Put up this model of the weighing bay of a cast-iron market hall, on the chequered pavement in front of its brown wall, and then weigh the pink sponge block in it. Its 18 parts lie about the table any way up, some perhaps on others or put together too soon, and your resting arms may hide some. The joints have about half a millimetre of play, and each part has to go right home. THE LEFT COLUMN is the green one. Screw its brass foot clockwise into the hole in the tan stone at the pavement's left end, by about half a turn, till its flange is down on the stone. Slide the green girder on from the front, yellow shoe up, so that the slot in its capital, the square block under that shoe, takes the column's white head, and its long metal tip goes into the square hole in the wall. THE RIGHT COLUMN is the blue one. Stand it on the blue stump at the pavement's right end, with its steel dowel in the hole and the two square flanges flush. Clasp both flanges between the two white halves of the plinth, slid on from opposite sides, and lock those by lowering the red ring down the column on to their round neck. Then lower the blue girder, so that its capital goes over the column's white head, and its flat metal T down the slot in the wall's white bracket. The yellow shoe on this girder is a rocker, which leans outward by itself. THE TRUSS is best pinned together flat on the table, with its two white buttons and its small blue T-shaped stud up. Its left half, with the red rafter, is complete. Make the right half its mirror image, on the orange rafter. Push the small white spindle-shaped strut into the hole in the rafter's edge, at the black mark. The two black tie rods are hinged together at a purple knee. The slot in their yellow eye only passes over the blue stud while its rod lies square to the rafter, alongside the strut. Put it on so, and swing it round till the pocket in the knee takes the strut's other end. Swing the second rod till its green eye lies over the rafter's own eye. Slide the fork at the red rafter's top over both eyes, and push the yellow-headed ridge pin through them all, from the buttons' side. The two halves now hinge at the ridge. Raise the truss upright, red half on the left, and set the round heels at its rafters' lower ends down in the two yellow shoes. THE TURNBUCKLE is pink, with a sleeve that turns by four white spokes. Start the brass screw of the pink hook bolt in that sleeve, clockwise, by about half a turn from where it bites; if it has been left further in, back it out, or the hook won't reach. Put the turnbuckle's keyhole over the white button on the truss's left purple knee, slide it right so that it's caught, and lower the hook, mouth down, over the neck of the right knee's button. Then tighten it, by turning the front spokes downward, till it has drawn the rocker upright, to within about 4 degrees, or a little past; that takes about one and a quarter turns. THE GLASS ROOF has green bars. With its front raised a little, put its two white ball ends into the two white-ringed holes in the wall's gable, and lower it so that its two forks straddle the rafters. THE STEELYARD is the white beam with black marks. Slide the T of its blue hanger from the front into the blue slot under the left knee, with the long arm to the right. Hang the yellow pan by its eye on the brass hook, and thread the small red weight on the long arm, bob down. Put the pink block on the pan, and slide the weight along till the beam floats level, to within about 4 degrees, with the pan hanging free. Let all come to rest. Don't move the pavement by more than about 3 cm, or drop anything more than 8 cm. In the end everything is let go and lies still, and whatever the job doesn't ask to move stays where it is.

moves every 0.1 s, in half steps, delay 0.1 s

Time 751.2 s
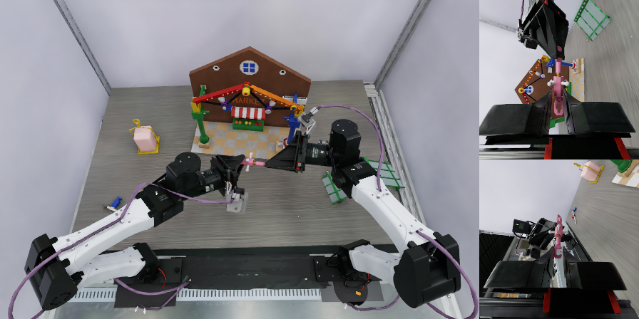C560 R513672348404514523521593531016 L500674352588524542497589455020

R503498495530498488490 L501502497
R503498495530498488490 L503502497
R503498495532498488490 L503502497
R503498495532498488490 L503502497
R503498495532498488490 L503502497
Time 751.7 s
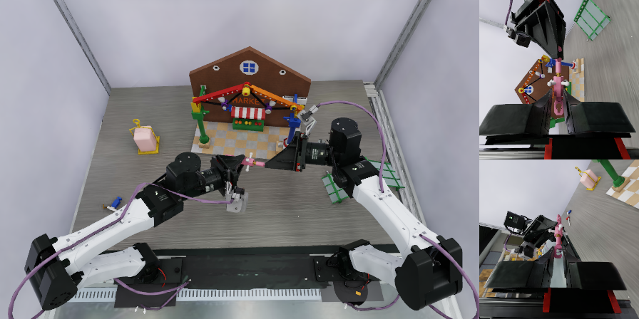C560 R513672348404516524525584547016 L500674352588524542497589455020

R503498495532498488490 L503502497
R503498495532496488490 L501502497
R503498495532496490490
R503498495532496490490
R503498495532498490490 L503502497
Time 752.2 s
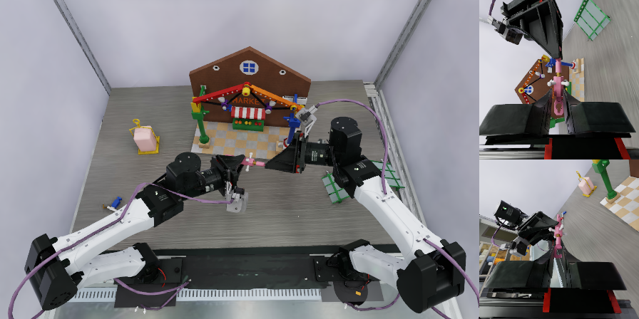C560 R513672348404517524529572563016 L500674352588524542497589455020

R503498495532498488490 L503502497
R503498495530498488490 L503502497
R503498495530498488490
R503498495530496490490
R503498495532496490490
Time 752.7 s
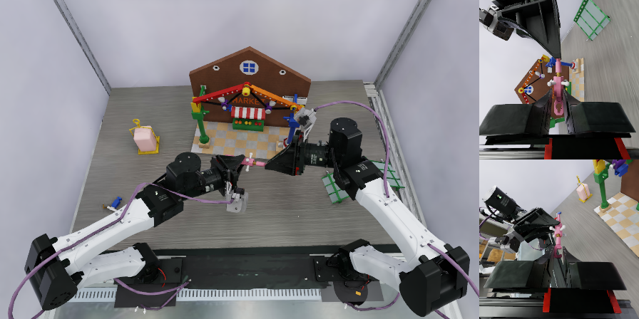C560 R513672348405518525531557576016 L500674352588524542497589455020

R503498495532496490490
R503498495532498488490
R503496495532498488490
R503496495522498491490
R503498495515498495490
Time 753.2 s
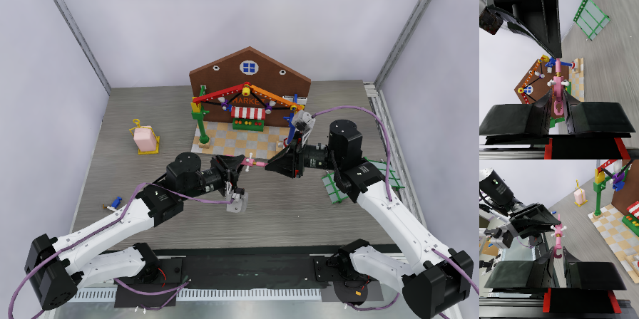C560 R513672348405519526532540586016 L499674352588524541497589454020

R503498497508500498490
R503498495
R503498495
R503498495
R503498495
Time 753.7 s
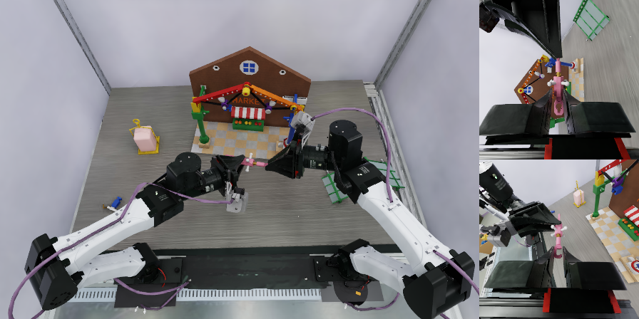C560 R513672348406520526532536587016 L500674352588524541497589454020

R503498497
R501498497
hold
R499498498510498497490
R499498496517498494490
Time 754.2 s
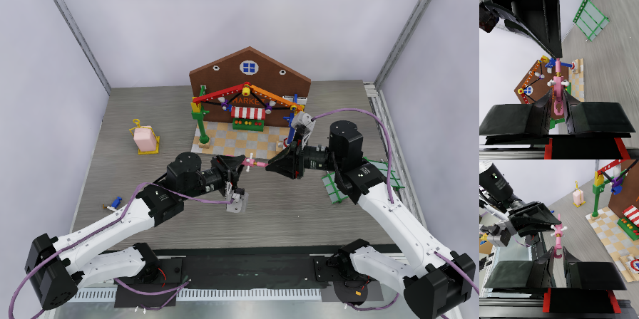C560 R514672347406520527533536588016 L500674352588524541497589454020

R501498496525496492490
R501498496529496491490
R499498496530496490490
R499498496530496490490
R499498498530494490490
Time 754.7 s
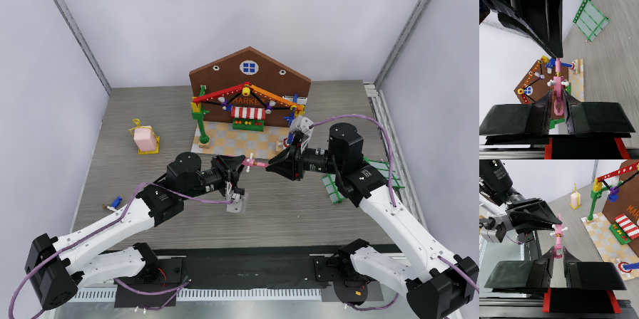C560 R514672347406521529533521592016 L500674352588524541497589454020

R499498498531494492490
R499498498531494492490
R499500496533494491490
R499500496533494491490
R499502498533494491490
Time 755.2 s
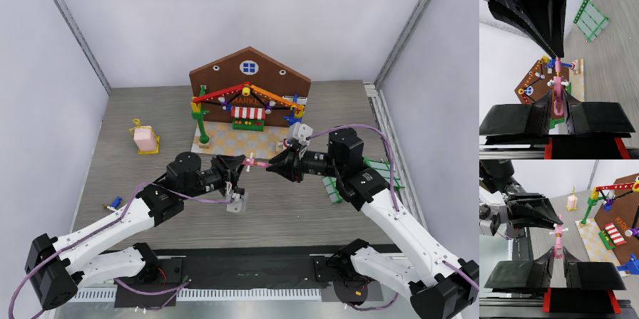C560 R514671347407521530531502595016 L500674352588524541497589454020

R499504498533496491490 L498504501
R499504498533494491490 L498504501
R499504498533494491490 L498504501
R499504498533494491490 L498504501
R499504498533494491490 L498504501
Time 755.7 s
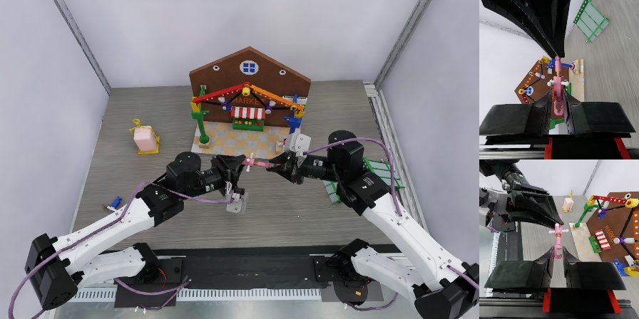C560 R514671347407521531528483594016 L500674352588524540497589454020

R499504496533494491490 L498504501
R499504498533496491490 L499504503
R497504499533496491490 L497504503
R498504501533494491490 L497504503
R498504501533494491490 L497504503
